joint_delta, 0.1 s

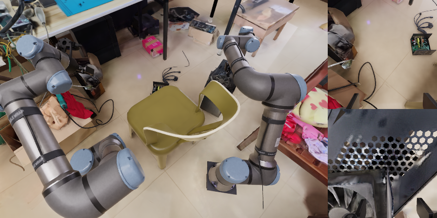R joints -84 -129 -62 -96 89 -3, 672 -491 328, -29 -2 -96, 6 -100 0, 72. L joints -45 -54 -111 -86 69 43, 382 384 606, 47 -8 -88, -12 -99 2, 87. Camera -187 -35 1225, 52 2 -85, 5 -100 1

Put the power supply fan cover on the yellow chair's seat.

R500500500499500500459
